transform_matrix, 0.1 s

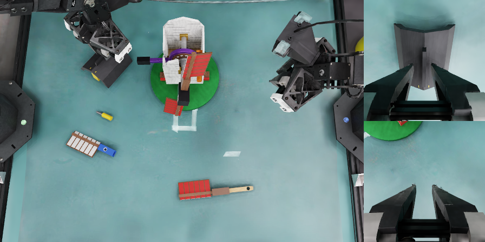R 79 -204 128, 27 40 -88, 82 -57 0, 20. L 164 198 62, -11 8 -99, -56 -83 0, 23. Camera -165 -11 786, 22 2 -98, 1 -100 -2
right matrix: 0.504 0.819 0.274 0.079 0.716 -0.574 0.398 -0.204 0.483 -0.004 -0.876 0.128; gripper: 0.020
left matrix: 0.821 -0.560 -0.114 0.164 -0.555 -0.828 0.078 0.198 -0.138 0.000 -0.990 0.062; gripper: 0.023

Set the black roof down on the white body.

right matrix: 0.506 0.818 0.275 0.079 0.715 -0.575 0.397 -0.204 0.483 -0.004 -0.876 0.127; gripper: 0.021
left matrix: 0.813 -0.570 -0.115 0.160 -0.565 -0.821 0.080 0.197 -0.141 0.000 -0.990 0.061; gripper: 0.024
